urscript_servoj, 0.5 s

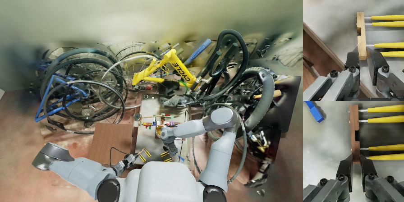R joints -139 -72 76 117 -9 22 -54, 237 -90 19, -18 -13 -97, -42 91 -4, 11. L joints 148 19 -27 -132 -38 -21 -41, 203 160 17, 55 -53 -65, -71 -70 -4, 11. Camera 79 34 1187, 46 3 -89, 5 -100 -1
servoj([-2.4256, -1.2631, 1.3196, 2.0354, -0.1600, 0.3776, -0.9356]) # right
rq_move(227) # right
servoj([2.5852, 0.3264, -0.4740, -2.3107, -0.6676, -0.3658, -0.7199]) # left
rq_move(226) # left

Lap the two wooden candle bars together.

servoj([-2.3204, -1.1742, 1.3555, 2.0700, 0.0181, 0.4141, -0.9599]) # right
rq_move(255) # right
servoj([2.3337, 0.3594, -0.2300, -2.3796, -0.5245, -0.3651, -0.8040]) # left
rq_move(255) # left
